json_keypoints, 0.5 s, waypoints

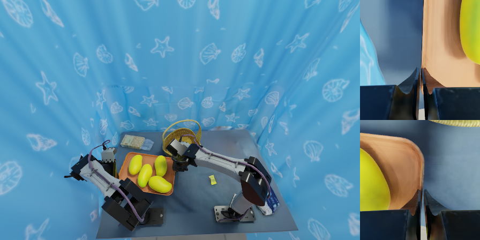R 200 66 116, 30 25 -92, -7 -96 -28, 4. L 161 369 141, 44 -18 -88, -6 -98 17, 4. Camera -122 57 893, 66 -2 -75, -3 -100 1
{"right": {"points": [164.4, 36.3, 226.5, 201.1, 77.7, 119.4, 199.3, 54.4, 112.5]}, "left": {"points": [108.2, 391.0, 246.6, 160.3, 357.6, 143.0, 161.6, 381.3, 138.9]}}

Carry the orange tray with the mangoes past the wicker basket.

{"right": {"points": [166.0, 139.7, 187.4, 209.9, 184.9, 84.8, 209.2, 166.0, 78.1]}, "left": {"points": [97.6, 495.4, 181.4, 142.2, 456.4, 76.6, 143.4, 475.7, 71.8]}}
